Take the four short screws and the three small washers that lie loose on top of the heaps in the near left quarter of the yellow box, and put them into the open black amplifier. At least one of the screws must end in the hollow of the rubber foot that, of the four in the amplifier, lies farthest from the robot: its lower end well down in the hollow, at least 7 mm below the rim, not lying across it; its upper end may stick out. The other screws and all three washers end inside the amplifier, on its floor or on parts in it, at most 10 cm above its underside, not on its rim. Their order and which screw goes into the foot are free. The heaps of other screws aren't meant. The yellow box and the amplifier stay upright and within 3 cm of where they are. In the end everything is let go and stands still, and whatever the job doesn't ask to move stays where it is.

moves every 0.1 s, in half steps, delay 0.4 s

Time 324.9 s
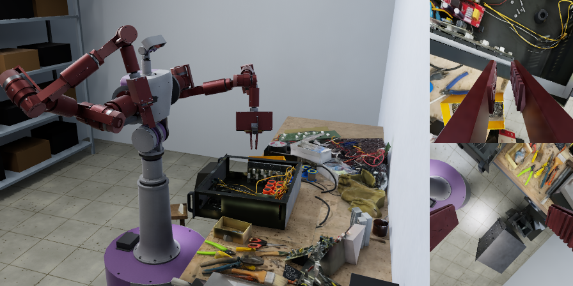C520 R443608591524597490535482408092e358578555 L543666685501597476400501500014e543599793

hold
hold
hold
hold
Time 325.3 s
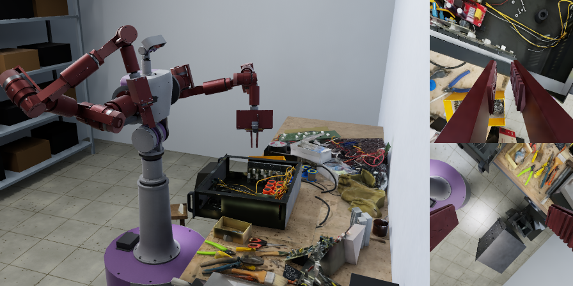C520 R443608591524597490535482408092e358578555 L544665685501597476400501499014e543599794

hold
hold
hold
hold
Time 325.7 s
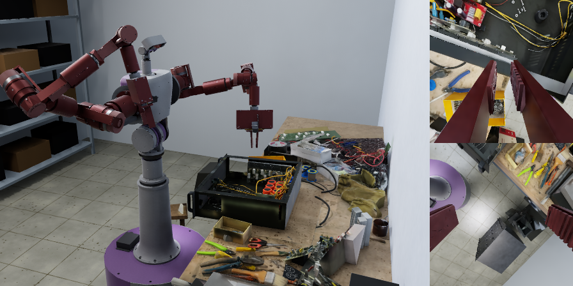C520 R443608591524597490535482408092e358578555 L544665685501597476400501499014e543599794

hold
hold
